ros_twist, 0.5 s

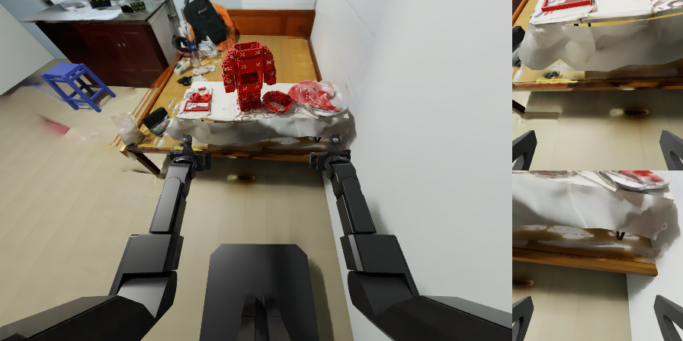R 603 -269 103, 84 -9 -53, 0 -99 16, 99. L 600 276 100, 83 8 -55, 0 -99 -14, 99. Base. Camera 217 23 622, 50 0 -86, 0 -100 0

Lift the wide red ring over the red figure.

right_twist: {linear: {x: 0.000, y: 0.000, z: 0.000}, angular: {x: 0.00, y: 0.00, z: 0.00}}
right_gripper: {position: 0.099}
left_twist: {linear: {x: 0.000, y: 0.000, z: 0.000}, angular: {x: 0.00, y: 0.00, z: 0.00}}
left_gripper: {position: 0.100}
cmd_vel: {linear: {x: 0.048, y: 0.016}, angular: {z: 0.000}}
